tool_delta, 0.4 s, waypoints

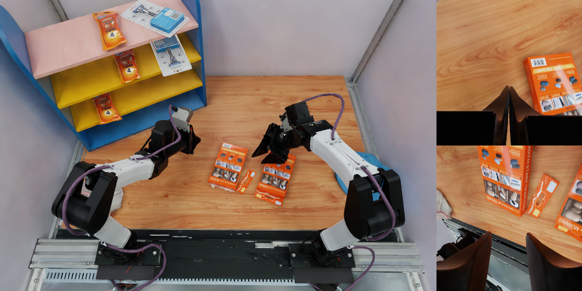R 124 828 448, -55 79 26, 75 61 -26, 41. L -89 854 533, 56 41 72, 83 -25 -50, 0. Camera 965, -2 86 51, 100 2 0

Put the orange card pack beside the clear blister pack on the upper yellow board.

R493499549499502500499 L454515504478495503500
